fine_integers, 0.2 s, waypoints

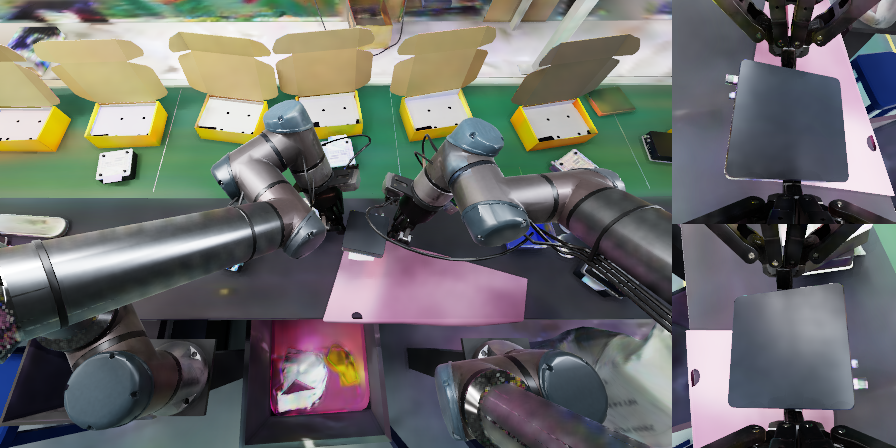R 308 -128 113, -19 29 -94, 94 -23 -26, 0. L 327 -6 110, -32 -31 -89, -94 22 26, 0. Camera 72 5 750, 39 0 -92, 0 -100 0
30802,-12835,11342,-22271,-16837,-326,40,32693,-597,10951,17155,-20516,467,39

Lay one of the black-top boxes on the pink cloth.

29700,-15565,10931,-22038,-16723,-671,0,31316,-4215,10555,17018,-20449,663,0
